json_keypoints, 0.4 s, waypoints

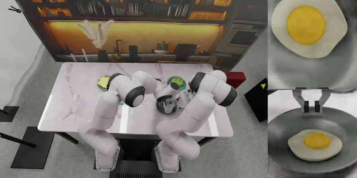R 375 -362 27, -10 77 -63, 99 12 -1, 78. L 356 -223 46, -3 13 -99, -99 -14 1, 12. Camera -199 -8 1183, 53 3 -85, 2 -100 -2
{"right": {"points": [387.7, -454.5, 102.3, 326.7, -367.9, 27.5, 424.0, -356.0, 26.2]}, "left": {"points": [359.4, -239.3, 164.7, 340.4, -225.6, 46.0, 371.6, -221.2, 45.7]}}

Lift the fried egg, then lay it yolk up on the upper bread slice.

{"right": {"points": [386.7, -438.6, 96.2, 327.6, -353.3, 18.5, 425.0, -342.0, 18.6]}, "left": {"points": [362.3, -246.5, 141.5, 344.4, -235.4, 22.3, 375.4, -231.0, 22.2]}}
